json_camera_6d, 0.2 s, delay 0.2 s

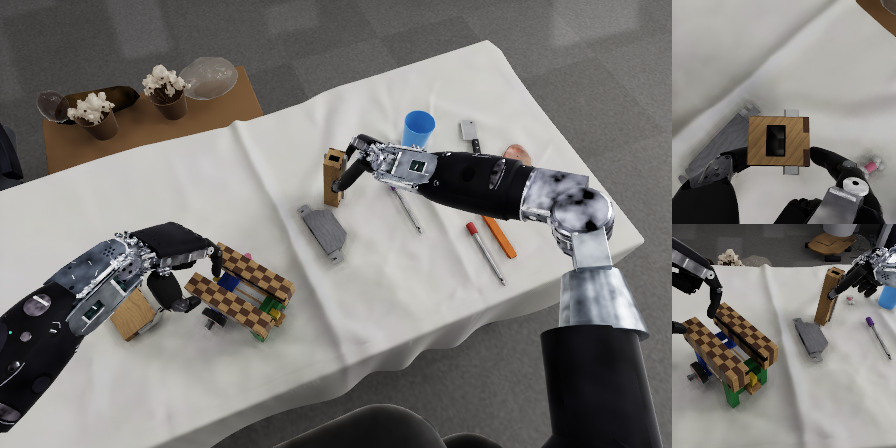R 8 -97 791, -49 25 83, 30 -85 43, 45, tips 28 8 145, 17 74 142, 2 26 75, -14 30 76, -32 34 79. L -191 91 634, 27 57 78, 49 -78 40, 37, tips -15 18 141, -5 78 137, 6 33 70, 22 35 69, 39 39 69. Camera 764, 1 -45 -89
{"right": {"position": [0.008, -0.097, 0.791], "rotation": [-0.818, -0.462, -0.342, 0.298, -0.850, 0.435], "gripper": 0.045, "thumb": [0.028, 0.008, 0.145], "index": [0.017, 0.074, 0.142], "middle": [0.002, 0.026, 0.075], "ring": [-0.014, 0.030, 0.076], "little": [-0.032, 0.034, 0.079]}, "left": {"position": [-0.191, 0.091, 0.634], "rotation": [-0.830, -0.271, 0.487, 0.486, -0.779, 0.395], "gripper": 0.037, "thumb": [-0.015, 0.018, 0.141], "index": [-0.005, 0.078, 0.137], "middle": [0.006, 0.033, 0.070], "ring": [0.022, 0.035, 0.069], "little": [0.039, 0.039, 0.069]}}

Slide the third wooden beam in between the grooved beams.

{"right": {"position": [0.003, -0.092, 0.805], "rotation": [-0.820, -0.460, -0.341, 0.299, -0.852, 0.430], "gripper": 0.052, "thumb": [0.028, 0.008, 0.145], "index": [0.017, 0.073, 0.142], "middle": [0.002, 0.026, 0.075], "ring": [-0.014, 0.030, 0.076], "little": [-0.032, 0.034, 0.079]}, "left": {"position": [-0.191, 0.092, 0.634], "rotation": [-0.829, -0.272, 0.488, 0.487, -0.779, 0.394], "gripper": 0.043, "thumb": [-0.015, 0.018, 0.141], "index": [-0.005, 0.078, 0.137], "middle": [0.006, 0.033, 0.070], "ring": [0.022, 0.035, 0.069], "little": [0.039, 0.039, 0.069]}}
